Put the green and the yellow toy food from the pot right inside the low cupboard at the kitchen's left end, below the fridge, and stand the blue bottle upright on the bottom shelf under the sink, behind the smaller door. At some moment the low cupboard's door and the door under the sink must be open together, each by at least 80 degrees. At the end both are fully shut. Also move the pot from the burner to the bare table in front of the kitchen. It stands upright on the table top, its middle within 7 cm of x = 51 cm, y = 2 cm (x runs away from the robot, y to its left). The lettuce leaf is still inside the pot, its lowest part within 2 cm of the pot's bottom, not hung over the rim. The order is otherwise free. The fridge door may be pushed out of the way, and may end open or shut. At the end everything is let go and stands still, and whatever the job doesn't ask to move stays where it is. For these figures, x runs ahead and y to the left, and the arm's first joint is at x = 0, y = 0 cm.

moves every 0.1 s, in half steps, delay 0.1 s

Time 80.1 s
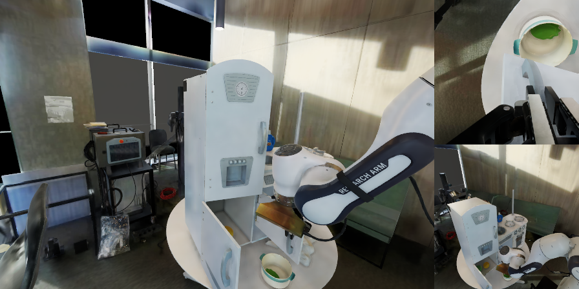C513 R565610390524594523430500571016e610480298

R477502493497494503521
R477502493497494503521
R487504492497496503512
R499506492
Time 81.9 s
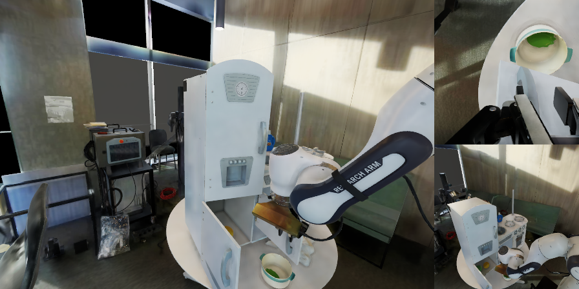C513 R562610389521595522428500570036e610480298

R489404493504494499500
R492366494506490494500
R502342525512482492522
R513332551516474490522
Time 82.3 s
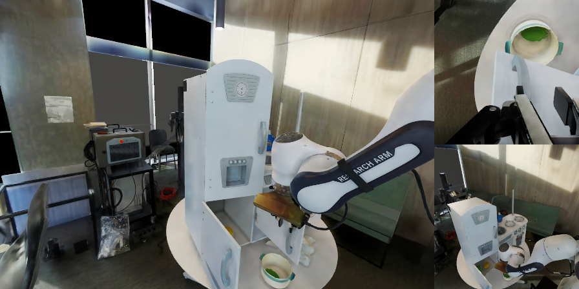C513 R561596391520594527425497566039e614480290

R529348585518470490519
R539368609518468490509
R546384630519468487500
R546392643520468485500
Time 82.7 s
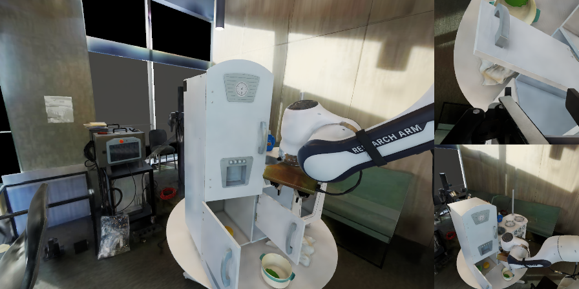C513 R566574404515591539415492552058e619481283

R543394652521468487500
R538396656521468487500
R535398659521468487500
R534400664523466486500
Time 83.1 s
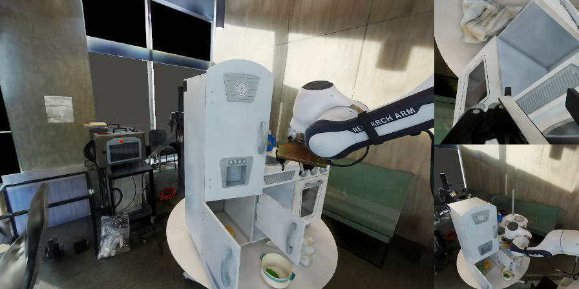C513 R573557423511585552407490536058e620481286

R531404667523466486500
R530406671523466486500
R525416680523466486500
R516424687521466487500
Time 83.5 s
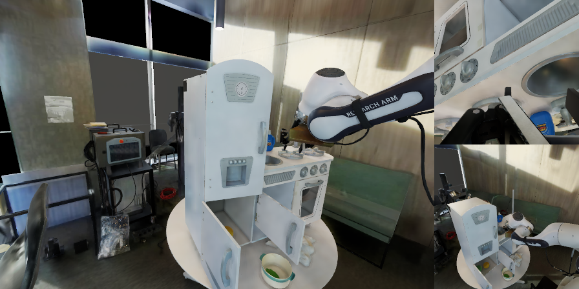C513 R580541445504577564402490517058e619480295

R504442693520466489500
R494454701520466489500
R482470709520466489500
R475480713521466489500
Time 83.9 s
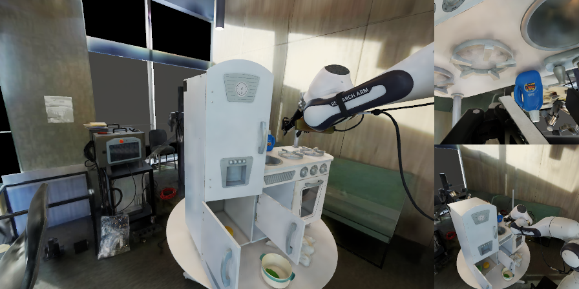C513 R585531469494569572400492499058e615482310

R468486705521468489500
R467490697519470487500
R470494662516476490500
R471494632512480492500
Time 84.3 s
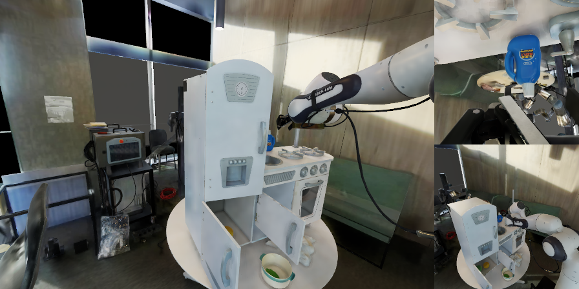C513 R585529493486562577401498484058e609487328

R471498590507486496500
R471498558504492499500
R470500536
R468502524
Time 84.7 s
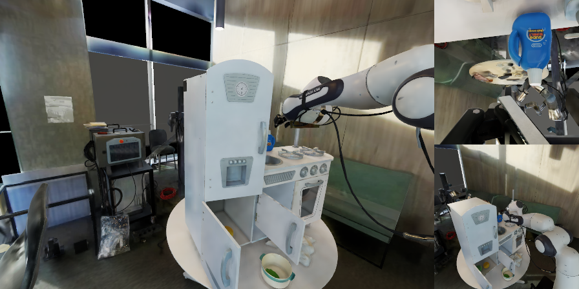C513 R585528502484559579402501480058e607492337

R470506518
R472508518
R476510517
R485510511
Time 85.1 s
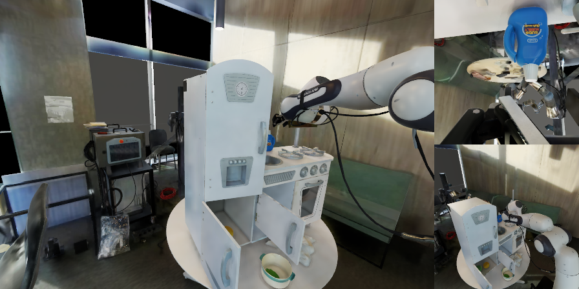C513 R582528503483559579402500479058e606493338

R494506506
hold
R501496497
R501496496
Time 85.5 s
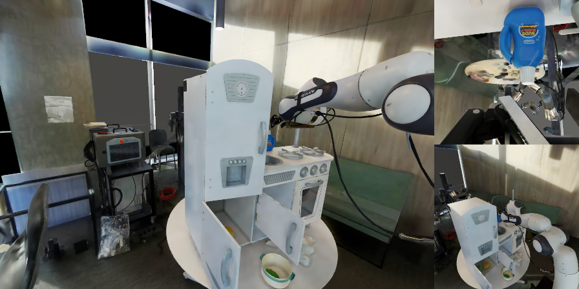C513 R581529505483559579402500478058e606494340

R500498494
R500500494
R500502494
R500502494
R500502494
R500502494
R500502494
R500502494
R500502494
R500502494
R500502494
R501500496
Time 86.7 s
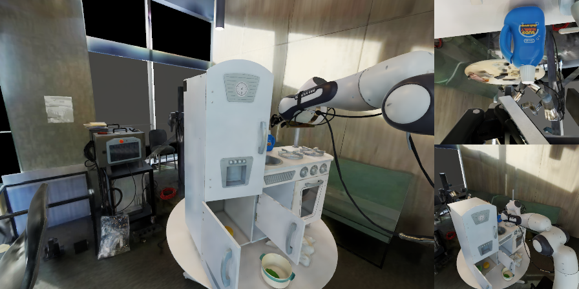C513 R581529505483560578402500478058e606494340

R501498496
hold
hold
hold
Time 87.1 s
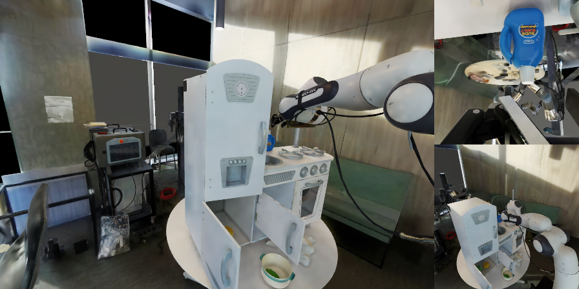C513 R581529504482560578402500478058e606494339

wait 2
R494512521504498501500
R488522540509496501500
R482538572516494503500
R479552602524494502500
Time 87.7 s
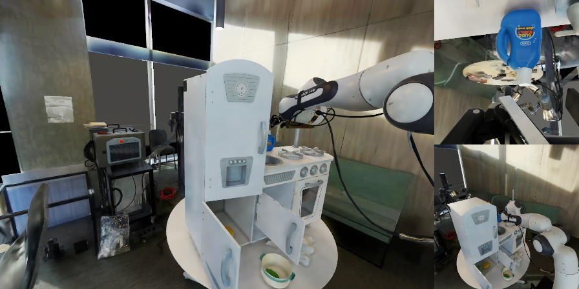C513 R579531505480559579403499476058e606496342

R483554618522496503500
R486550621520498502500
R490534609515500501500
R492518596513500502500
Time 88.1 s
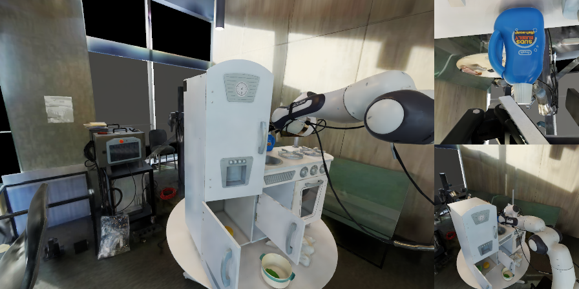C513 R576541516478554581403499475058e605503350

R495502571513500502500
R497492554511500501500
R501488540509500501500
R502488531509500501500
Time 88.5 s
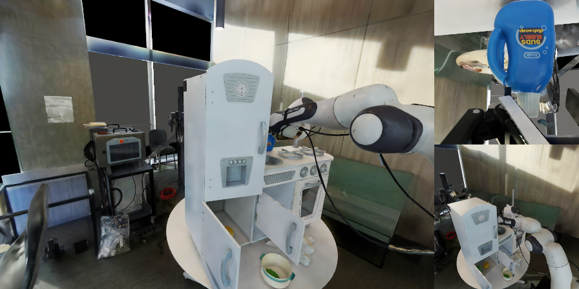C513 R575542522478552582403500475058e604509356

R503490528507500502460
R505494526506500500460
R504496524506500500460
R502494518506500500460
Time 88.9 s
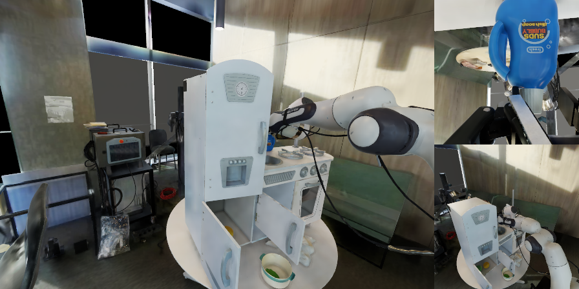C513 R576541524478551583403500475034e604511358

R498496511504498501466
R495498504502498499476
R497498499500500500477
R499498498500500500477
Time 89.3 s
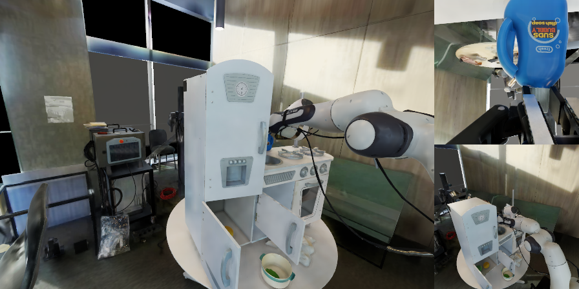C513 R576541526478549584403500474023e604512359

R499498496
R499498496
R501498496
R501498496
R501498496
R501498496
R501498496
R501498496
R501498496
R501498496
R501498496
R501500496
R501500496
R501500496
R501500496
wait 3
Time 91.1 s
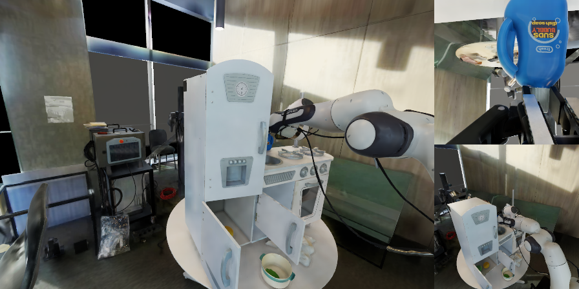C513 R576541525478549584403500474023e604512359

hold
hold
hold
hold
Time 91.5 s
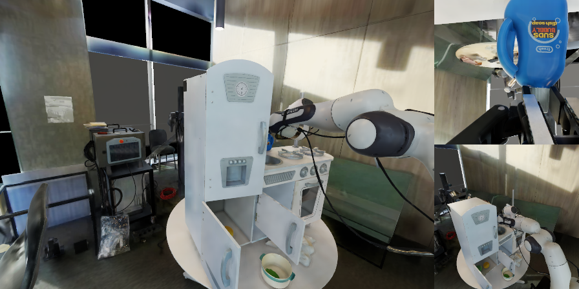C513 R576541525478549584403500474023e604511358

R500476494
R504452486
R511434458496498499490
R517428433491494497490
R533450390480488492490
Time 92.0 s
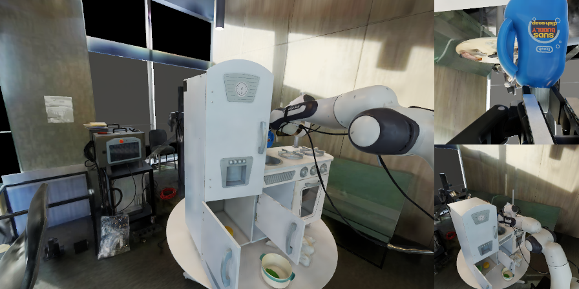C513 R576533522477548585403500474023e605507354

R548472353473482490490
R556492323468478487490
R560502302466474486490
R559508292466474486490
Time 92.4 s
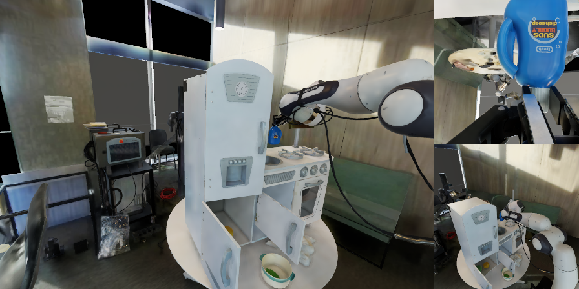C513 R583527504472558577406501465023e610494339

R557510289466474486490
R552528292470472487490
R549546300473472488490
R537586323480470492490
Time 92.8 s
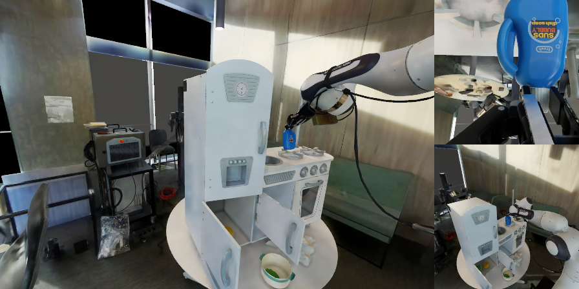C513 R590528476467570563412501452023e614484318

R528616345486470496490
R515648381494472500490
R503664408501474504490
R492670433506476504490
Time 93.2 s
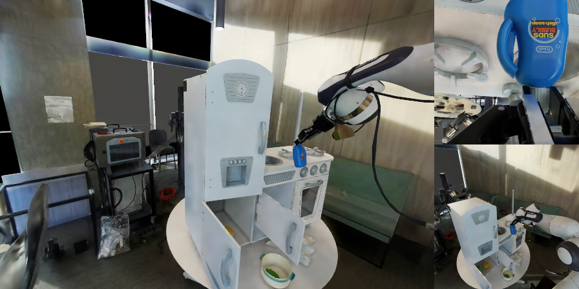C513 R592548455457573553421498439023e615481306

R488670447510478505490
R485666461512480504490
R482664472512482504490
R475666496515486506490
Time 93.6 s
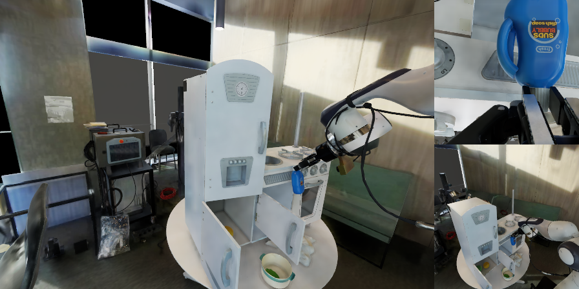C513 R589574444447568551429497430023e615481308

R468666517515490506490
R459666548515498506490
R450664572515502506490
R439656601515508508490
